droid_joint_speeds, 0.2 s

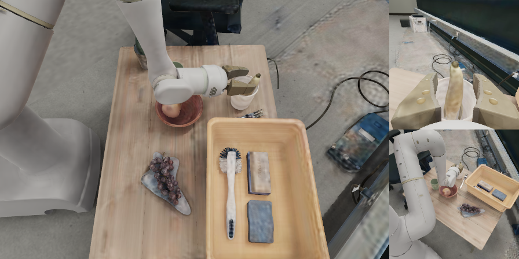R joints 54 56 -10 122 35 -70 4, 757 92 130, 95 17 -25, 20 -98 7, 73. Camera 549 -411 784, 3 45 -89, 100 -6 1

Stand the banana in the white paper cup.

[0.10, -0.27, 0.05, 0.38, 0.09, -0.13, 0.00, 0.51]
